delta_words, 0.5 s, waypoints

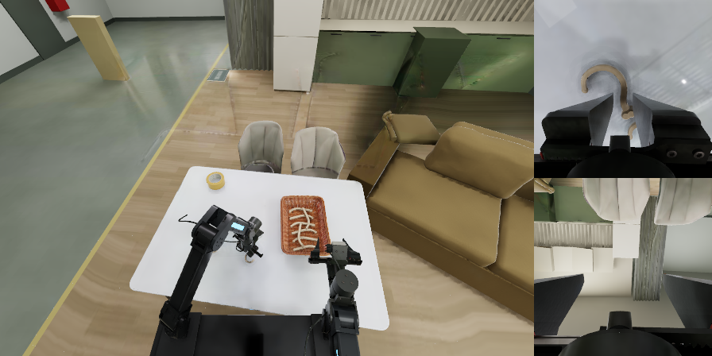R 221 730 334, 8 13 99, -100 3 8, 86. L -110 1036 419, -1 100 -1, -78 0 62, 21. Camera 1052, -1 75 66, 100 1 0

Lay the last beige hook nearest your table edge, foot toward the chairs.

L left 48 up 31 away 15 cw 5 open 1
